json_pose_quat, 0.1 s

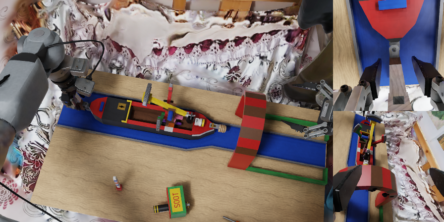R 493 -213 471, 46 73 -50, 87 -25 43, 85. L 614 342 184, -1 -7 -100, -99 17 0, 40. Camera 106 59 1290, 40 1 -92, 3 -100 0
{"right": {"position": [0.493, -0.213, 0.471], "rotation": [0.122, -0.625, -0.598, -0.486], "gripper": 0.085}, "left": {"position": [0.614, 0.342, 0.184], "rotation": [0.024, 0.644, -0.764, 0.023], "gripper": 0.040}}

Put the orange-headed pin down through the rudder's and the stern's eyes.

{"right": {"gripper": 0.086}, "left": {"position": [0.615, 0.343, 0.196], "rotation": [0.024, 0.643, -0.765, 0.023]}}
